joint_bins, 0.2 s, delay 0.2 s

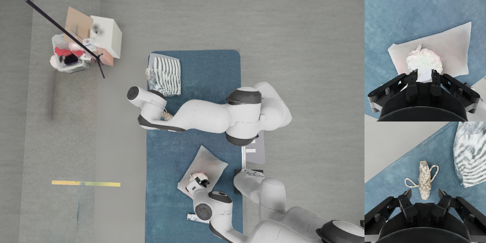R joints 35 38 -42 -98 32 110 -37, 605 -229 121, -23 12 -97, -47 -88 0, 75. L joints -3 -16 1 -165 1 145 -2, 330 237 119, -7 0 -100, -72 -69 5, 34. Camera 449 -99 1078, 0 -7 -100, -100 -3 0

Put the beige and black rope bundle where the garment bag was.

128 128 128 128 128 128 128 224 128 129 128 128 128 128 128 103
